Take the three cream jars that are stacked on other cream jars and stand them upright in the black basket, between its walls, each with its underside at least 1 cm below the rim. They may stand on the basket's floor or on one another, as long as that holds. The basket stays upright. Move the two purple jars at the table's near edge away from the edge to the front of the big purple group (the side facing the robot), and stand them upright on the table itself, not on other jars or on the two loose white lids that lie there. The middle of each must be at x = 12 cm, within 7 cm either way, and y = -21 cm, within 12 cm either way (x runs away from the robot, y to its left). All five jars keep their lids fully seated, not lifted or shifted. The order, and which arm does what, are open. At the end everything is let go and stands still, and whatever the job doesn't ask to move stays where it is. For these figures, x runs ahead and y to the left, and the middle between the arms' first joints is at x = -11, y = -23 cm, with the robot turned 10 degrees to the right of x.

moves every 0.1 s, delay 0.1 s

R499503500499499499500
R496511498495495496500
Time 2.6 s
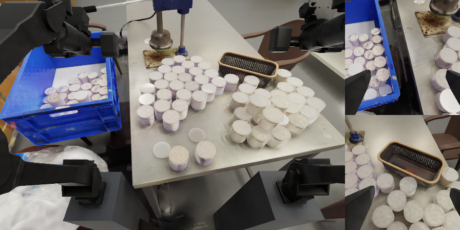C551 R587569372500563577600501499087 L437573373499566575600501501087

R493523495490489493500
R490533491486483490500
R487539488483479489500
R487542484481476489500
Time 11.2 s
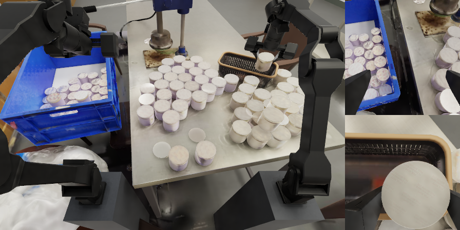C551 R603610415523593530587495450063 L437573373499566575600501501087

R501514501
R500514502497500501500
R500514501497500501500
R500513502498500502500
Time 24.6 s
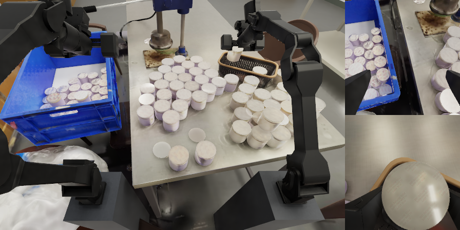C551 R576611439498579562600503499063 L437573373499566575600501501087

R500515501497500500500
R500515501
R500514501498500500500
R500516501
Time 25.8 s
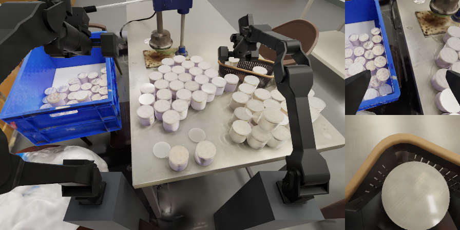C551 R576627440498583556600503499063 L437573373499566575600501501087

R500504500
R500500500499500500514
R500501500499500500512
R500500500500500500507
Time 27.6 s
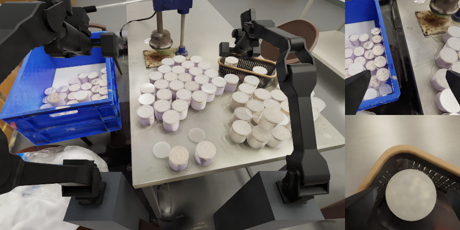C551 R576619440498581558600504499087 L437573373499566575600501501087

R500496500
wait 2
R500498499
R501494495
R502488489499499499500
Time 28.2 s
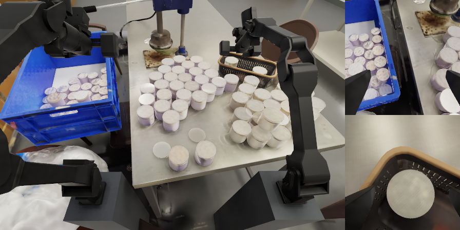C551 R576618439498581558600504499085 L437573373499566575600501501087

R503482482499498499500
R504477475499497499500
R505474468498497499500
R504472462498497499500
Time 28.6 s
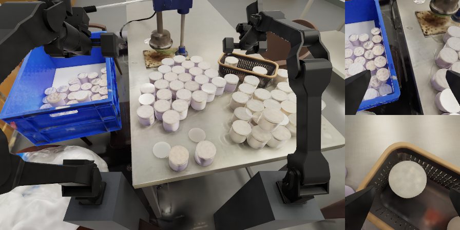C551 R577608430497582557600502502085 L437573373499566575600501501087

R506472455498496499500
R505473449498496499500
R506474444498496499500
R505479438497496499500
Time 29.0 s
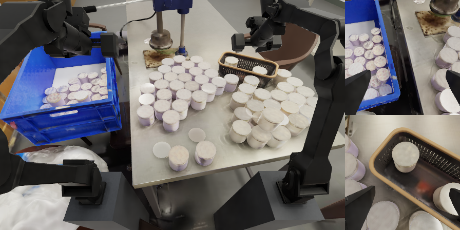C551 R579598413495583555600501506085 L437573373499566575600501501087

R505484434497495499500
R504489432497495498500
R504495431497495499500
R503501431497495499500
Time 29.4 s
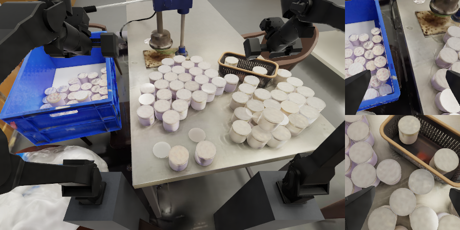C551 R581590384493586551599500514085 L437573373499566575600501501087

R502507433498495499500
R502512436498495499500
R501515441498495499500
R501519446498496499500
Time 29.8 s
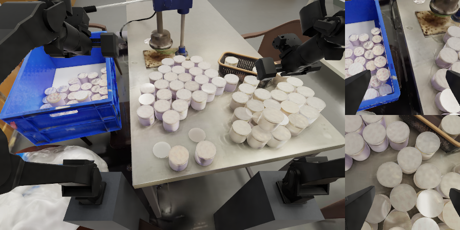C551 R582593361491587549598499520085 L437573373499566575600501501087

R500520452498497499500
R500521459498497500500
R500519466498497500500
R500516473
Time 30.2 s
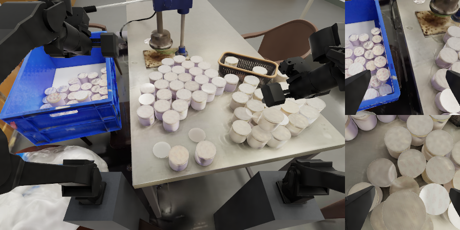C551 R582601341489588546597499525085 L437573373499566575600501501087

R499513481
R500508489500499500500
R500504496
hold
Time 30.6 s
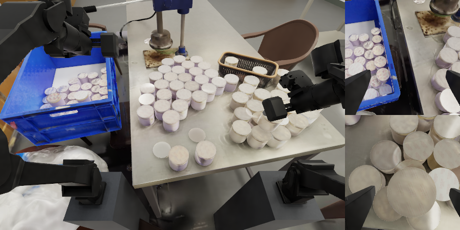C551 R582604336488588546597499526085 L437573373499566575600501501087

hold
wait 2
R500505500
R500510501
R500508501
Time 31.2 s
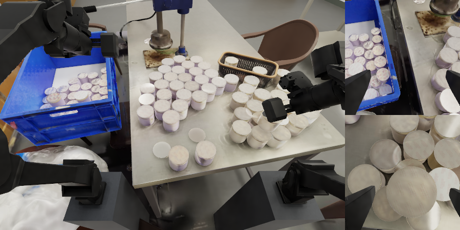C551 R582606336488588545596499526085 L437573373499566575600501501087

R500507500
R500508500
R500508500
R500507501
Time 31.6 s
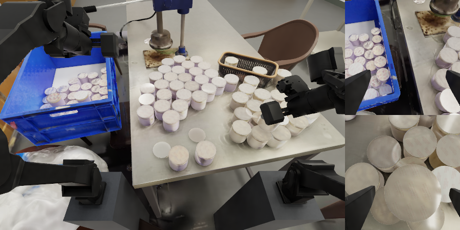C551 R582609336488588545596499526085 L437573373499566575600501501087

R499507501
R500507500
R500506499
R500504500
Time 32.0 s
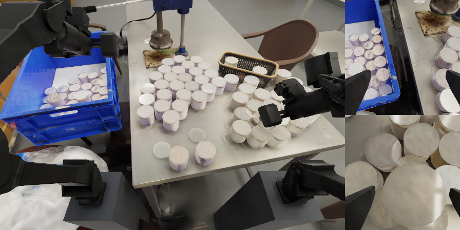C551 R582612336488588545596499526085 L437573373499566575600501501087

R500505500
R500503500500499500495
R500501500500500500495
R500499501500500500491
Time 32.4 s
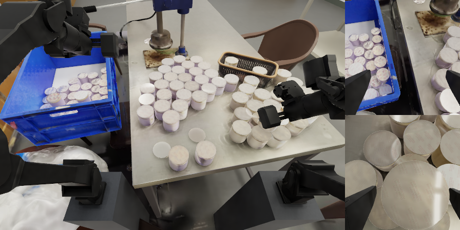C551 R582613336488588545596499527078 L437573373499566575600501501087

R500500500500500500491
R500500500500500500491
R500500500500500500491
R500500500500500500491
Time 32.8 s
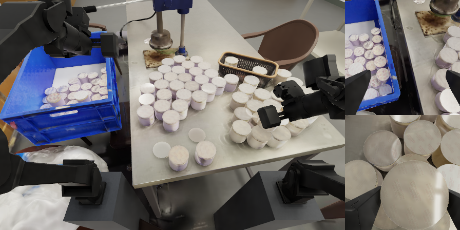C551 R582613336488588545596499527066 L437573373499566575600501501087

R500500500500500500491
R500500500500500500491
R500500500500500500495
R500500500500500500495
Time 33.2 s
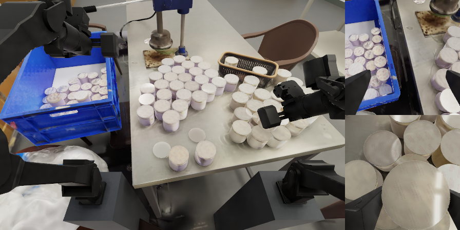C551 R582613336488588545596499527063 L437573373499566575600501501087

R500496500500500500495
R500493500500500500506
R500488500
R500486500
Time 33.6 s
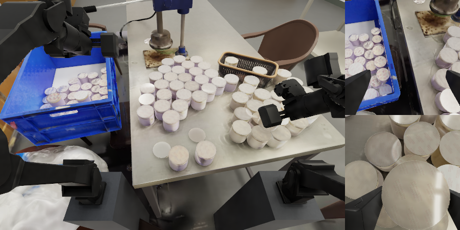C551 R582611336488588545596500527063 L437573373499566575600501501087

R500491501
R500497501
hold
hold
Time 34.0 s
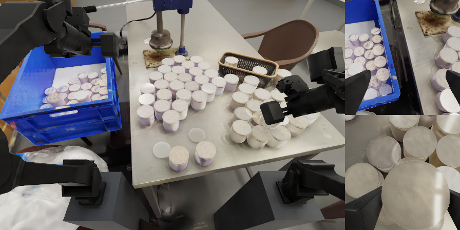C551 R582608336488588545596499527063 L437573373499566575600501501087

hold
R500498501
R499494506
R499488514
R500482522501500501500
R501478529
R501476535502500501500
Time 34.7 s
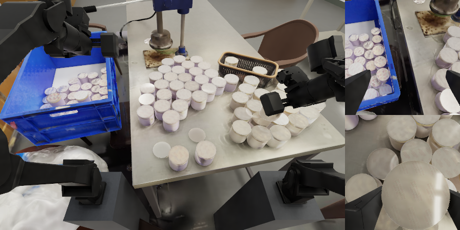C551 R582602344488588545596500526063 L437573373499566575600501501087

R501475542
R501475548502500501500
R503476554503500502500
R503479557503499502500
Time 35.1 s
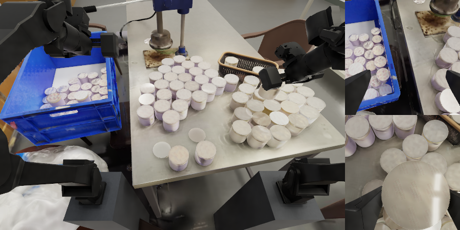C551 R583593363486587548596501526063 L437573373499566575600501501087

R505484561
R505488563502500501500
R506494564503500501500
R507500563503500501500
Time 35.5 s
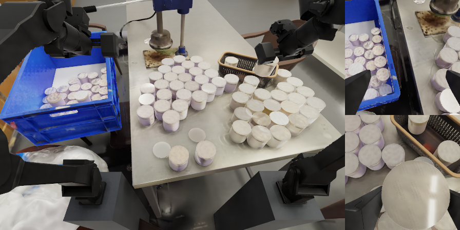C551 R585589384485586549596502527063 L437573373499566575600501501087

R508505562503500501500
R508510558
R508513554502500501500
R508515548502499501500
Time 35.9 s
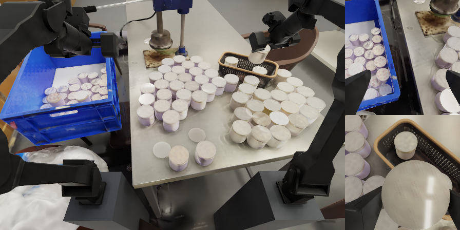C551 R588594411484584552596502527063 L437573373499566575600501501087

R507517542502499502500
R508519536
R507517530502500501500
R505515523
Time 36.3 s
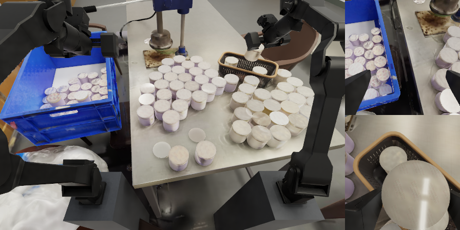C551 R591602426482583553596504527063 L437573373499566575600501501087

R504511516
R501505510
R501502504
hold
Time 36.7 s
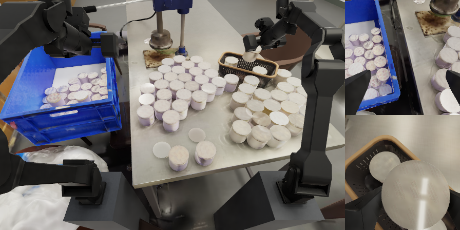C551 R592605430481582554596504527063 L437573373499566575600501501087

hold
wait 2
R499505501
R499510501498500499500
R500510500
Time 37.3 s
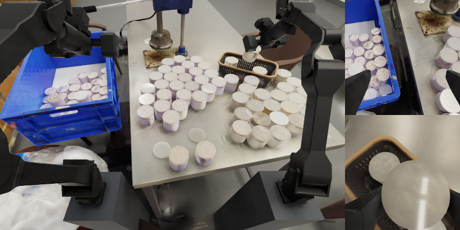C551 R592606430481582554596504527063 L437573373499566575600501501087

R500510501498501499500
R499512501498501500500
R499514501497500500500
R500516501497500500500
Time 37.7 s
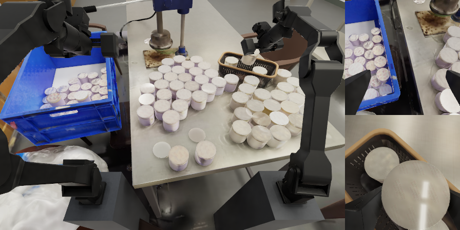C551 R592612431483584551596504527063 L437573373499566575600501501087

R500515501497500499500
R500515501
R500514501498500499500
R500515501497500499500
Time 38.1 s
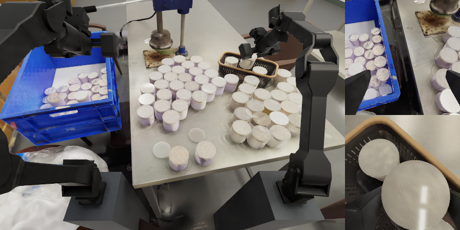C551 R592617431483586548596504527063 L437573373499566575600501501087

R500515501
R500514501498500500500
R499514501498500500500
R500514501498500499500
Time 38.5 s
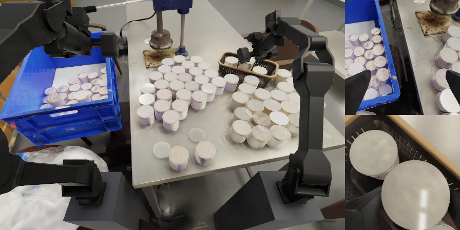C551 R592623431484588546596504526063 L437573373499566575600501501087

R500508501
R500507500
R500506500499500500500
R500507500
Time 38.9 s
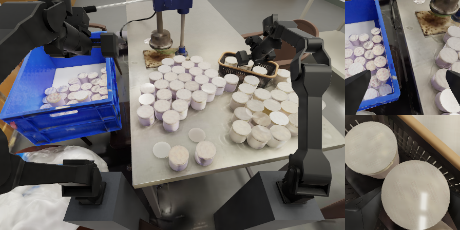C551 R592626431484588544596504527063 L437573373499566575600501501087

R500503500
R500501500500500500514
R500500500500500500512
R500500500500500500507
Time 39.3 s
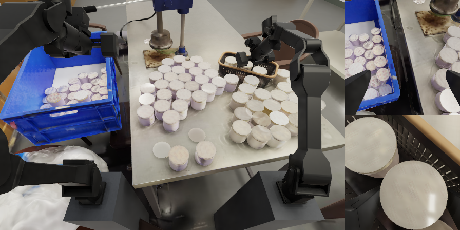C551 R592628431484589544596504527078 L437573373499566575600501501087

hold
hold
hold
hold
